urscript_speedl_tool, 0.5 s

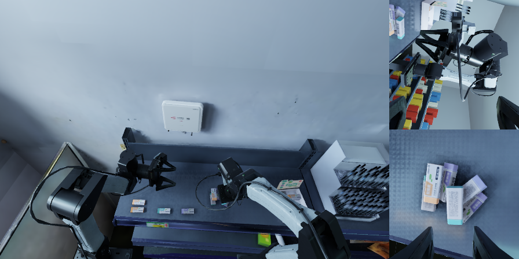R 153 803 341, -11 97 21, 97 6 22, 40. L -70 715 382, 98 1 -18, 5 -97 23, 88. Camera 887, 2 75 67, 100 -3 0

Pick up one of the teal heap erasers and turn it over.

speedl(in_tool([0.000, 0.000, 0.000, 0.00, 0.00, 0.00]), a=5) # right
rq_move(154) # right
speedl(in_tool([0.000, 0.000, 0.000, -0.01, 0.00, 0.01]), a=5) # left
rq_move(26) # left
